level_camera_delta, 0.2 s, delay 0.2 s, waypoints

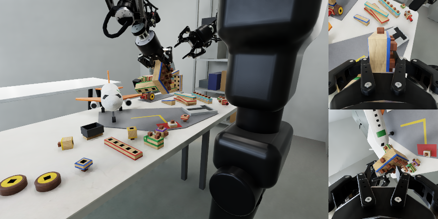R 70 -7 836, -76 52 -39, 61 78 -14, 57. L -4 61 754, 38 69 62, 92 -20 -34, 44. Camera 296, 0 29 96, 100 0 0

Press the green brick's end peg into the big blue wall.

R499498497513490507501 L498504495498512515456
